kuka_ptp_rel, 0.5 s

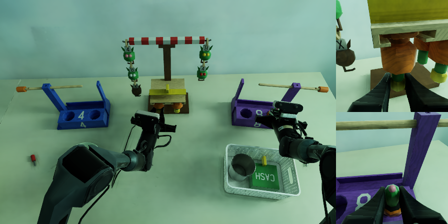R joints -10 115 -47 2 -34 -3, 472 -400 85, 87 -19 -45, -21 -98 1, 21. L joints -37 134 -63 -28 -60 11, 488 34 84, 96 -24 -13, -24 -97 -1, 23. Camera 16 -12 766, 56 1 -83, 0 -100 -2

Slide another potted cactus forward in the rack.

R: PTP_REL {A1 0.03, A2 0.02, A3 0.13, A4 -0.07, A5 -0.40, A6 0.01}
R: GRIP(43.6)
L: PTP_REL {A1 -0.06, A2 -0.01, A3 0.00, A4 -0.11, A5 -0.20, A6 0.39}
L: GRIP(57.6)
